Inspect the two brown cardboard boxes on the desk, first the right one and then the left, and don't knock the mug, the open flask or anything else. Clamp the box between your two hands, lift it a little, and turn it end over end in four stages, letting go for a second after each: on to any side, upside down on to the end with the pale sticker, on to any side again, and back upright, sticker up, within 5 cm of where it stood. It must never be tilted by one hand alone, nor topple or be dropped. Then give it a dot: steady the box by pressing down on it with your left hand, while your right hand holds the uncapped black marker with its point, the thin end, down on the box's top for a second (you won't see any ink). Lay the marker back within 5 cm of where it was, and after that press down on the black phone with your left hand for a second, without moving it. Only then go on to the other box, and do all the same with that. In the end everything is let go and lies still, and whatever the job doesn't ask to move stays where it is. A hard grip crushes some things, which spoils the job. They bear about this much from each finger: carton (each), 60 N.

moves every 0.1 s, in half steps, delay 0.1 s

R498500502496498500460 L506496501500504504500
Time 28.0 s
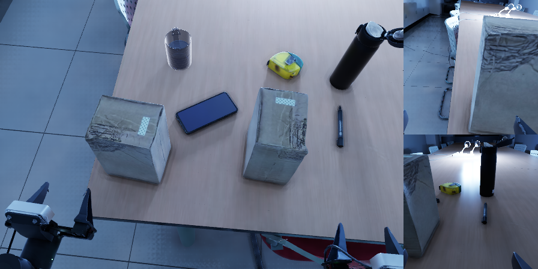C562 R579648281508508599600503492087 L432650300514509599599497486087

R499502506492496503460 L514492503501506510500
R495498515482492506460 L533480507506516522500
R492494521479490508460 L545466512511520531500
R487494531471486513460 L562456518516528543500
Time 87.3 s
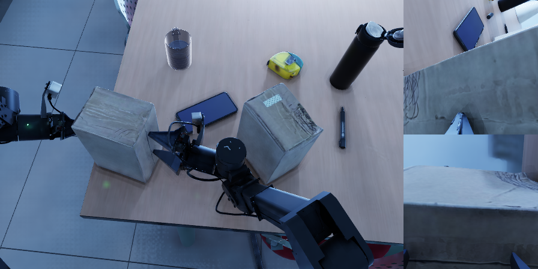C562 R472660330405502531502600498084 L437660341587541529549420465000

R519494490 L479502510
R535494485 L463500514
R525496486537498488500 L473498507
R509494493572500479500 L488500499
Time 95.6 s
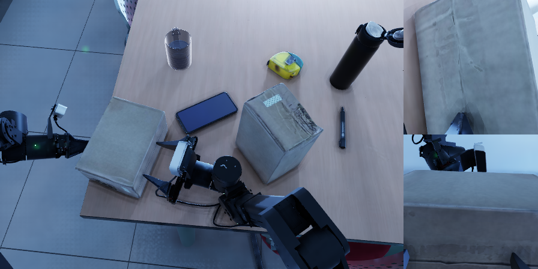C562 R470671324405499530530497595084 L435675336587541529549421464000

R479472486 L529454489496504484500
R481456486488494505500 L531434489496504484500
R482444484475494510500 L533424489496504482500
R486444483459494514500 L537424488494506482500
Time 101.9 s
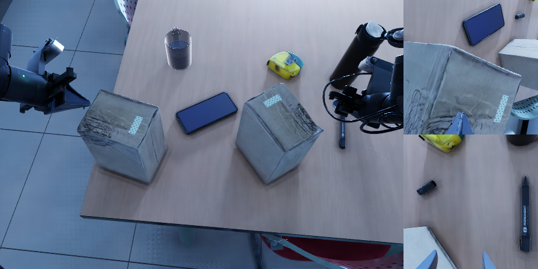C562 R584650350486584552595527481036 L444630337560577524579439500000

R572602501477498474500 L528498481487496509500
R560586496480498478500 L523498486489494509500
R540556498487498485500 L513498491493494507500
R528536497491498489500 L505500493494496505500
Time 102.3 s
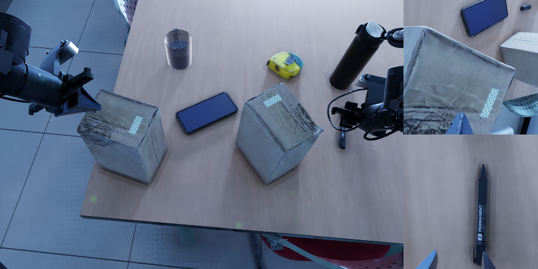C562 R596668351498591540597511480036 L450630334556581519582443504000

R514516497495498494500
R508508497
R506506495
R506506495
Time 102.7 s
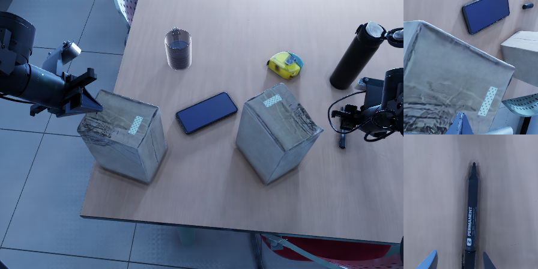C562 R598671351501592539598508481036 L450629333555582518582444505000

R504506496
R503506494
R503504494
R502504496
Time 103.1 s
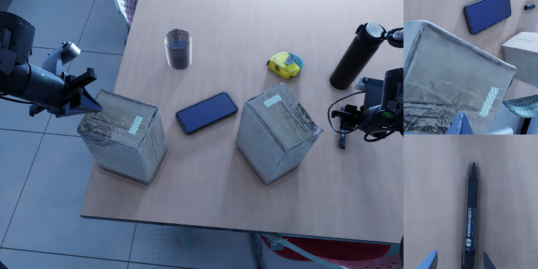C562 R598671351501592539598507481036 L450630333554582518583444506000

R502502496
hold
hold
hold
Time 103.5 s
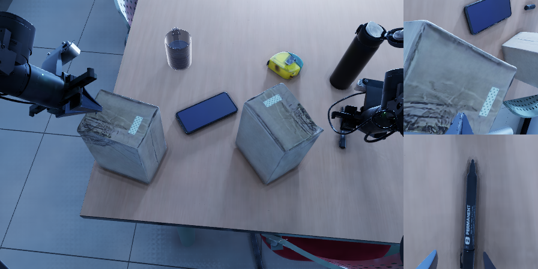C562 R598672350501593538598507481036 L450630333554582518583444506000

hold
R503514506
R507526511
R510548521500502500500
R513558527
R510554525
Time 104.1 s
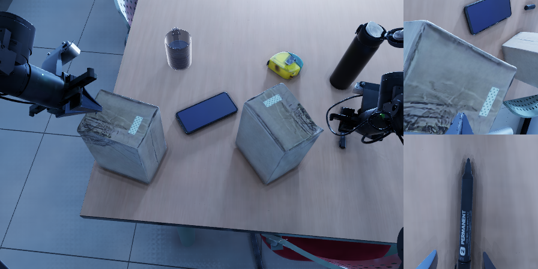C562 R600678352501593537598507480036 L450630333554582518583444506000

R506544522
R504526518
R501516512
R501506508
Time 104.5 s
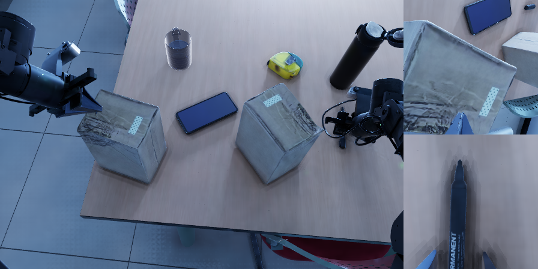C562 R601686355501593537598507480036 L450630333554582518583444506000

R500504504
R500506502
R498506502
R498504500
R500506500
R500504500
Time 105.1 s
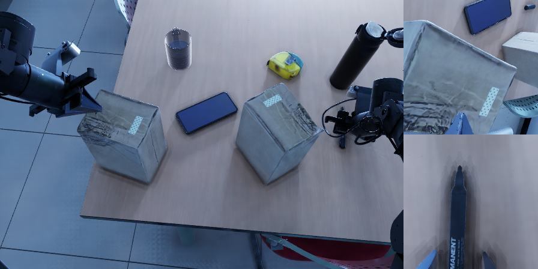C562 R601686356501593538598507480036 L450630333554582518583444506000

R500504500
R500504498
R500504498
R498504498
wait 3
R500510498500502500464
R500518498498502500464
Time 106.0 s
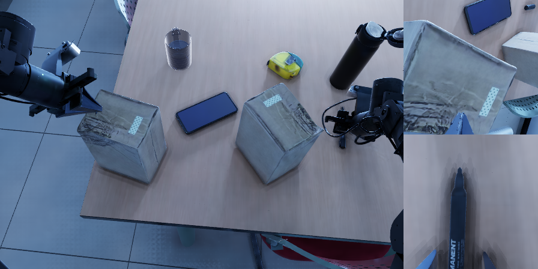C562 R602686356502592539598506480030 L450630333554582518583444506000

R494516499498500504478
R486514497496498504490
R484498498496498504490
R484482498497498506490
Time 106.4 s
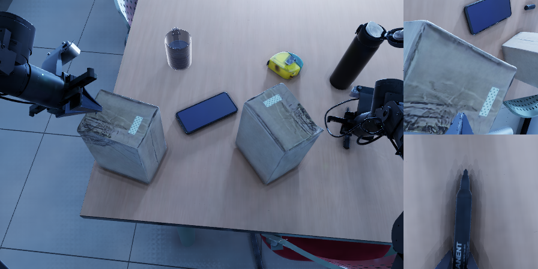C562 R603686356504592539598505478012 L450630333554582518583444506000

R475448494499502514490
R469412495502506522490
R458370498507518533490 L500502500
R446344499510526543490
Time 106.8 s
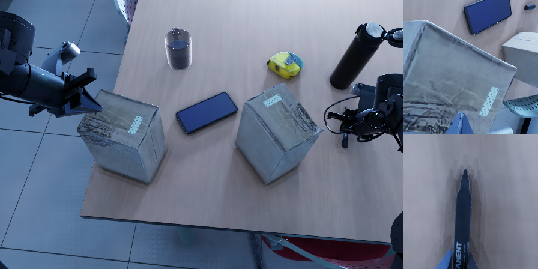C562 R599680355497593536596513475012 L450630333554582518583444506000

R429342493509530553490
R418352488506532560490
R404360483502530562490 L500502502
R398364480500528560490 L500502502
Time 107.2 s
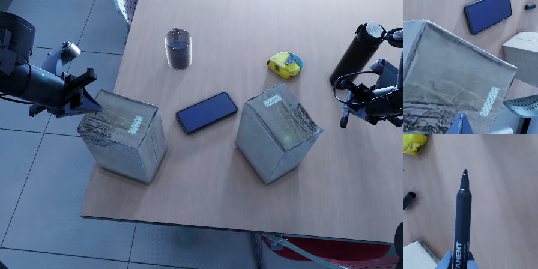C562 R588654355476587542581542459012 L450630333554582518583444506000

R387372475496526559490 L500502500
R383378473493524557490 L500504500
R375390470489520553490
R370398466487516550490
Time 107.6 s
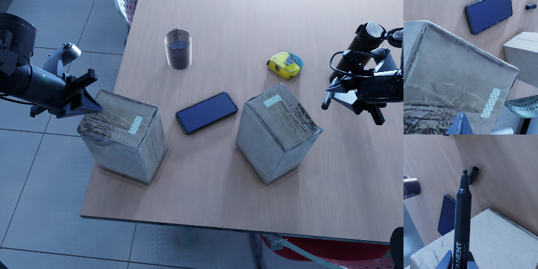C562 R569635352455578544554563444012 L450631333554582518583444506000

R364412461482514546490
R361420459480512542490 L500500500
R359430459480512540490 L500502500
R359438459478510538490
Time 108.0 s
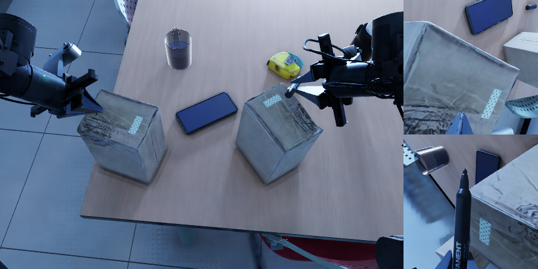C562 R544623346440570539532566431012 L450631333554582518583444506000

R357442460480510538490
R357446460480510538490 L500500500
R358448462480508540490 L500502498
R358450463478508540490
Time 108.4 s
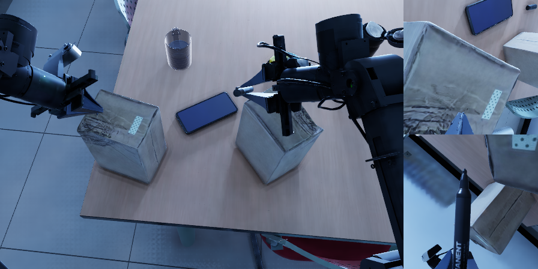C562 R517618338429562532514558419012 L450631333554582518583444506000

R358454462476508543490 L500502500
R357454458476508544490 L500502502
R357450458477506548490 L500504500
R359448459477506550490 L500504500
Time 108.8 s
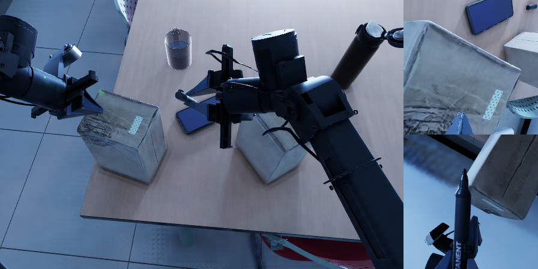C562 R490617331418550526498543410012 L450632333554582518583444506000

R376450462478506546490 L500510500
R392452464482504542490 L500516502
R429460477489504531490 L498526502498498500500
R454470486494504523490 L498532502
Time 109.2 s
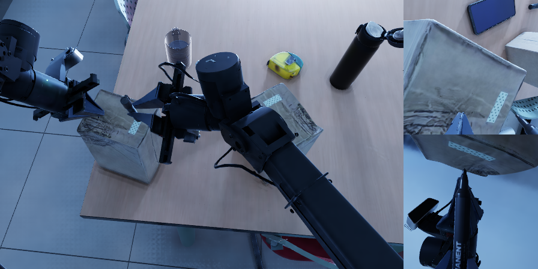C562 R467615324408534521487526404012 L450634333554582518583444507000

R480482496499504514490 L496530500496498502500
R494484501503504508490 L494528499496500504500
R498482500507502505490 L492524499495500507500
R500476498507500505490 L490524497493498509500
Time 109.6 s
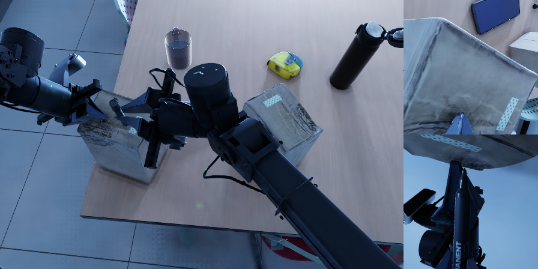C562 R464616323407530522484522404012 L450637333554582517582444507000

R500474496507498505490 L490524497493500507500
R500472496507498505490 L492522497493500507500
R500472496507498505490 L492522497493500507500
R500472496507500505490 L492522497493498507500
R499472494507500505490 L492522497493498507500
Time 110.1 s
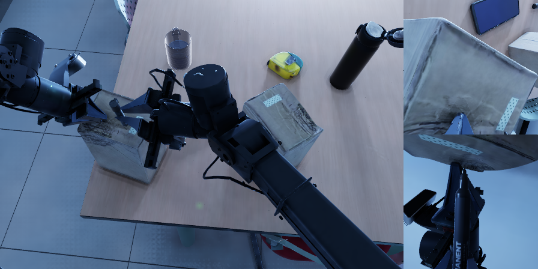C562 R464617324407529523484523404012 L450638333555582517582444507000

R499476494504498504490 L492520497495500507500
R500482496 L492520497495500507500
R500490498 L492520497495500507500
L490520497495500507500
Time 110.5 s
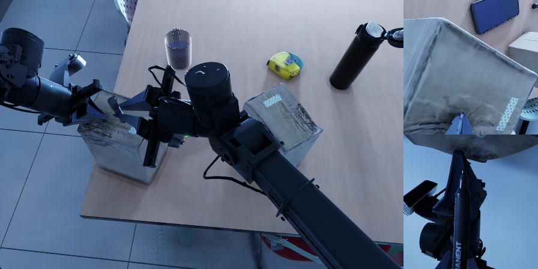C562 R463614323407527523484524404012 L450638333555582517582443507000

L490522497493498507500
L492520497493498509500
L492520497495498509500
L490522497493500509500
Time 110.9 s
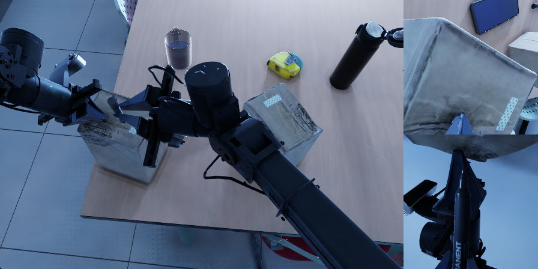C562 R463614323406527523484524404012 L450638333555582517582443507000

L490522497493500509500
L490520497493500509500
L490522497495498509500
L490522497495498509500
L490520497495500509500
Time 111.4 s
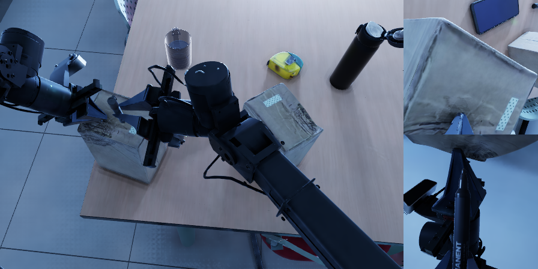C562 R463613323406527523484524404012 L450638333555582517582443507000

L490520497493498507500
L490520497495498507500
R500508500 L490520497495498509500
R500514500 L490520497495500509500
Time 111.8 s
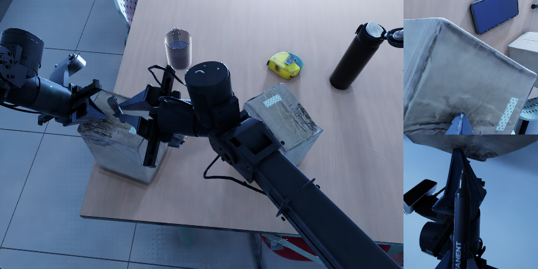C562 R463613323406527523484524404012 L450638333555582518582443507000

R500528500 L492520497493500509500
R500534500 L490520497493500509500
R500536502496502498490 L490520497495498509500
R500534502493502495490 L490520497495498509500
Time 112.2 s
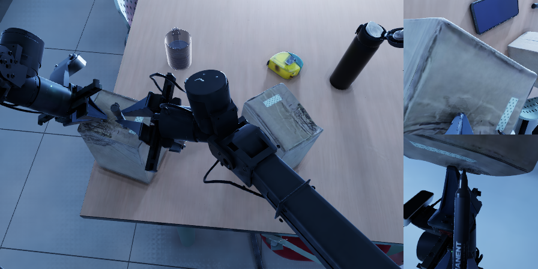C562 R463619323407528522484523404012 L450638333555582517582443507000

R502530502493502495490 L490520497495498509500
R502536502491502493490 L490520497493498509500
R502534500491502493490 L490520497493498509500
R502534500491502493490 L490520497493498509500
R502532502491502493490 L490520497493498509500
R502532502491502493490 L490520497495498509500
R502534502491502493490 L490520497495498509500
R502532500491502493490 L490520497495498509500
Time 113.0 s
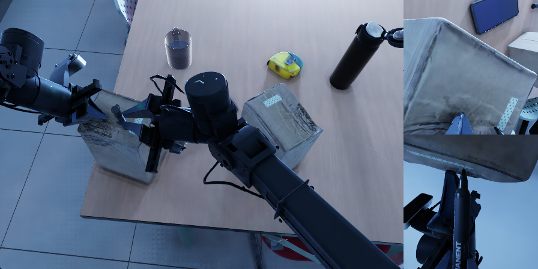C562 R463620323407528522484523404012 L450638333555582517582443507000

R502530500493502495490 L490520497493498509500
R502528500493502495490 L490520497493498509500
R502526500493502495490 L490520497493498509500
R502524502493502495490 L492520497493498507500
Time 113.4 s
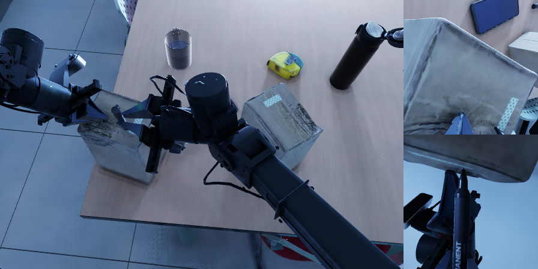C562 R463620323407528522484523404012 L450638333555582517582443507000

R502524502493502495490 L492520497493498507500
R502524502493502495490 L492520497495500507500
R502524502493502495490 L492520497495498507500
R502522502493502495490 L492520497495498507500
R502522502493502495490 L492520497493500509500
R502522502493502495490 L492520497493500507500
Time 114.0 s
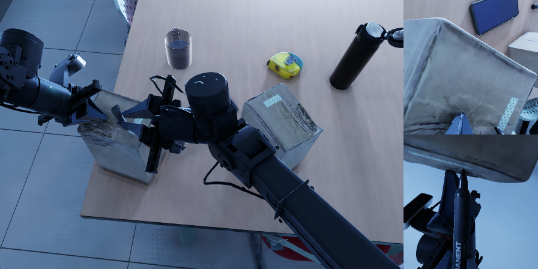C562 R463620323407528522484523404012 L450638333555582518582443507000

R502522502493502495490 L492520497493498507500
R502522502493502495490 L492520497495498509500
R502522500493502495490 L492520497495500509500
R502522500493502495490 L490520497493500507500
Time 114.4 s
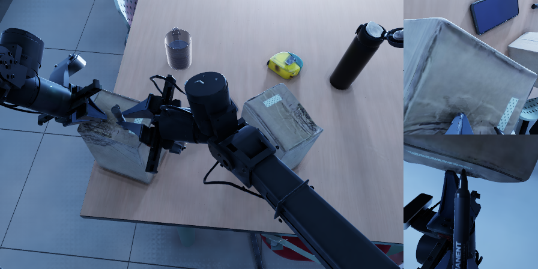C562 R463620323407528522484523404012 L450638333555582518582443507000

R502522502495502494490 L490520497493498509500
R502522500495502494490 L492520497495500509500
R502522500493502495490 L490520497495498509500
R502522502493502495490 L490520497495498509500
R502522502493502495490 L490520497495498509500
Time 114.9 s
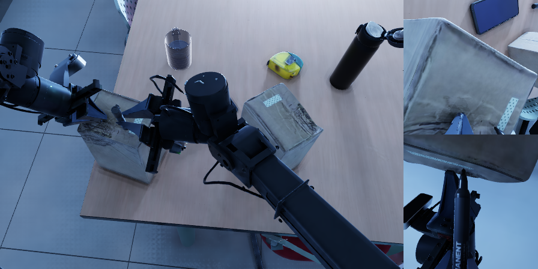C562 R463620323407528522484523404012 L450638333555582517582443507000

R502522500493502495490 L490520497493498509500
R502522500494502497490 L492520497493498507500
R502516502496502496490 L492514497495498507500
R500508502 L492510499495500507500
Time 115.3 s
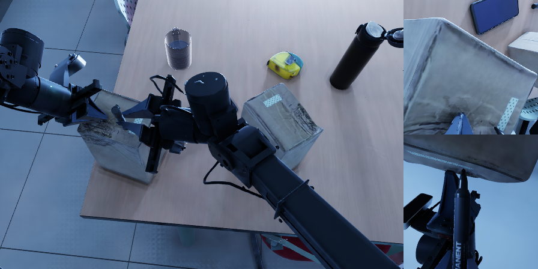C562 R463620323407528522484523404012 L450638333555582517582443507000

R500488502498502498490 L494498499497500506500
R500470502500502500490 L494484501
R508448503506500501490 L498468502502500502500
R517428506512500503490 L506454503506500497500
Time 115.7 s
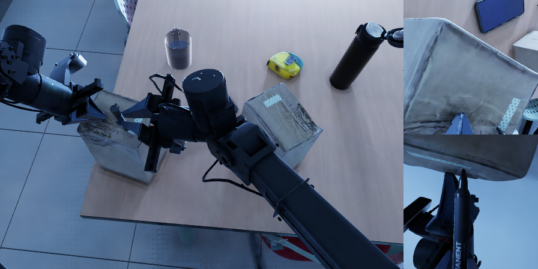C562 R464620323408532522484520403012 L449637333551584516584447508000

R544420514524498498490 L517448508510502495500
R568416522536498495490 L521450512512502499500
R604430532545496484490 L530464519512502503500
R624438532550494477490 L535472527513502505500
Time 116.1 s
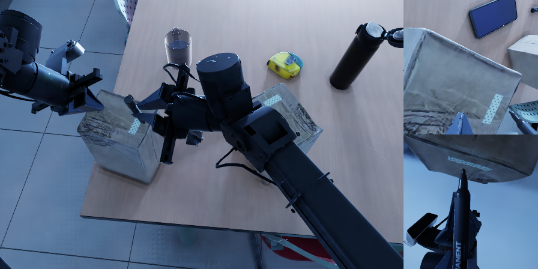C562 R473616326412540525485525404012 L451630335549585520586449505000

R636448533552492473490 L541484534515504505500
R636458533551490469490 L544490540515504505500
R636466535551488469490 L547496546517504504500
R634472535551488469490 L549500548517504506500
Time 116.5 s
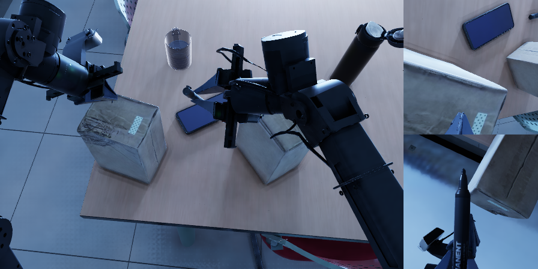C562 R500616334422554532495545411012 L457630341544586524589455499000

R634476537551488467490 L551502549517504506500
R634476539551486467490 L553504549517504506500
R635480543551486465490 L553508549517504506500
R633492545547486463490 L555512547517504506500
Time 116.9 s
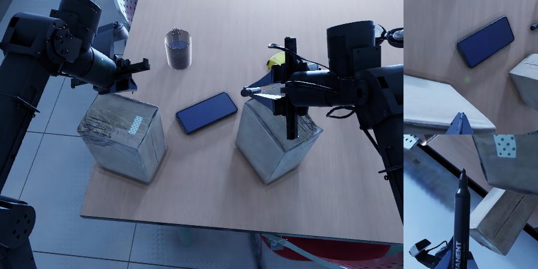C562 R528619339433564539511560421012 L466633349538588530592463493000

R633502543544484460490 L555516545517504506500
R631504544544482460490 L554518543517504506500
R629514542542480456490 L552520541515502507500
R629522542542478452490 L552524539515500507500
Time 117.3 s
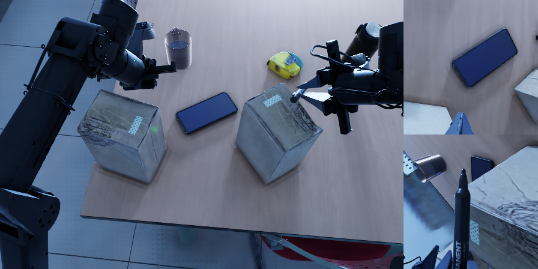C562 R554626345447572544532565431012 L475639357531588535595471487000

R622534538537474448490 L551530533513498507500
R618544539533470447490 L553534529511496505500
R610560538529466443490 L551538525509494505500
R604570534524464439490 L548540521509494505500
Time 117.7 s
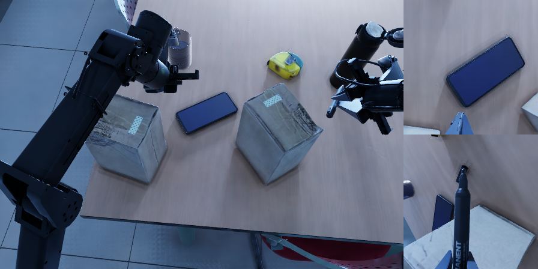C562 R577640348463582544560557444012 L484649362523589539597480487000

R594578533520460436490 L548544515508492503500
R588584534516456434490 L547548512508490503500
R573576531512458439490 L543544510506490503500
R563566530511462445490 L537538508506492501500
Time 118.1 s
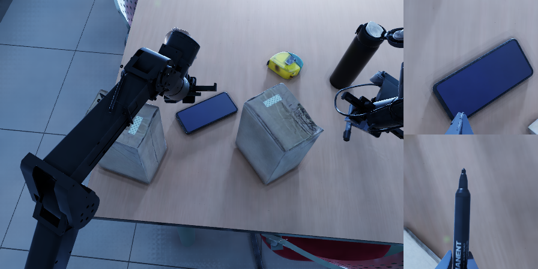C562 R593663347485592535587529461012 L491660363515589542599487491000

R545534534514470458490 L527522507506494499500
R532512537517478468490 L521508508506496497500
R518486538520486482490 L515496507504498496500
R510472537519492490490 L511490505503500494500
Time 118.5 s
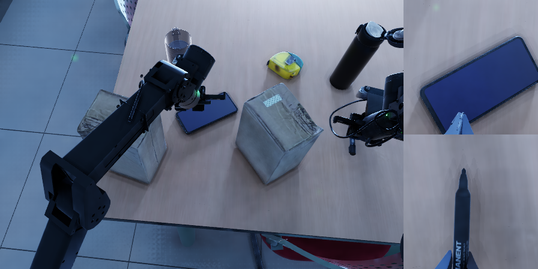C562 R599676346500596529597508476012 L495667363510589544599492494000

R506466538520496496490 L509484505503500494500
R503466536520498496490 L507484505503500494500
R504478542520498498490 L507480505503500494500
R506492546520498498490 L509482505503500494500
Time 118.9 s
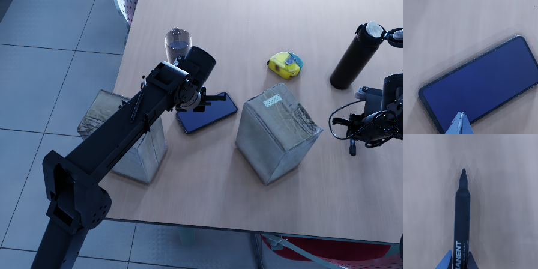C562 R600676347501595530597506478012 L495668363510589544599492494000

R506518546516498498490 L506484503503500494500
R506536546512498499490 L504490502
R506536544512498499490 L502492502
R504524542514498499490 L502496502
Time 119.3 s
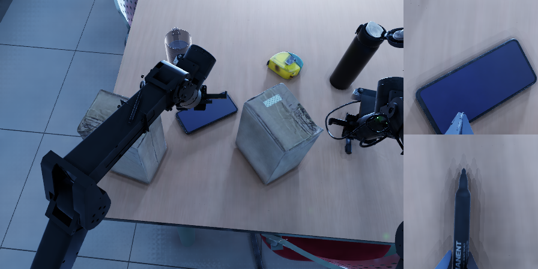C562 R601684350501595532597506478012 L496666364512589545599490494000

R504502540516498498490
R503500532512498499490
R500498524510498499490
R500498520510498499490
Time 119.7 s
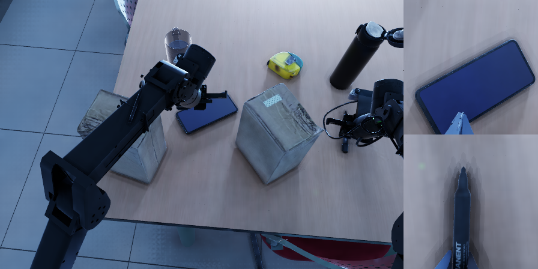C562 R601686353502594534597506478012 L496666364513588545599489494000

R500498520510498499490
R500496520508498499490
R500496520508498499490
R500498518508498499490
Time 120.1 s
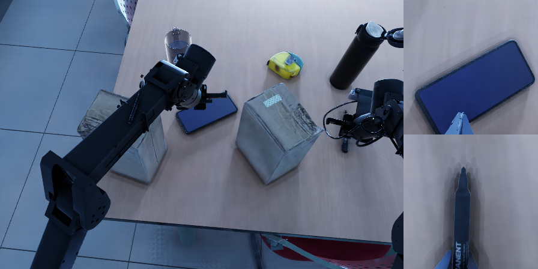C562 R601686354502594535597506478012 L496666364513588545599489494000

R499498514506498499490
R499498508
R498498504
R498498504
